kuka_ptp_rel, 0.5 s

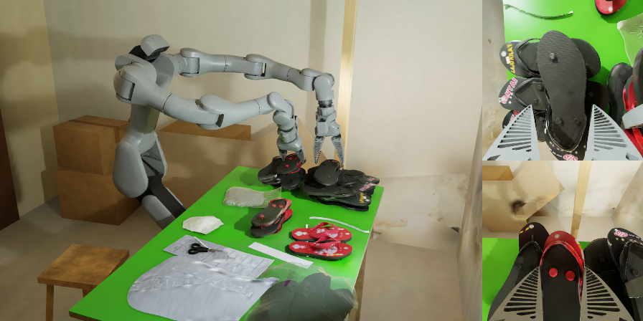R joints -1 2 -77 -64 33 -47 43, 496 297 132, -1 61 -79, 100 1 -1, 75. L joints -15 39 90 -66 0 25 -77, 656 272 151, 13 0 -99, -99 3 -13, 103. Camera 965 -1667 859, -32 88 -34, 94 34 0

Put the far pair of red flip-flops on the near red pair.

R: PTP_REL {A1 -3.75, A2 -24.20, A3 4.72, A4 -25.33, A5 0.15, A6 -2.01, A7 2.66}
R: GRIP(34.2)
L: GRIP(104.1)
